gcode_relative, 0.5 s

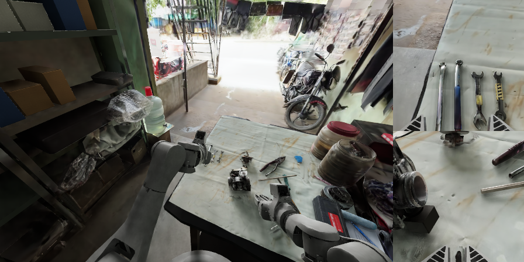R 400 -263 22, 71 -4 -71, -6 -100 -1, 14. L 589 -23 112, 70 -22 -68, -30 -95 0, 59. Base. Camera 53 26 649, 81 -1 -59, -1 -100 0

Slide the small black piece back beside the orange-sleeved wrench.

T1 G91 G1 X-39.4 Y-5.5 Z59.3 A-0.4 B-1.7 C0.2 S48.2
T2 G91 G1 X0.0 Y0.0 Z0.0 A0.0 B0.0 C0.0 S59.7
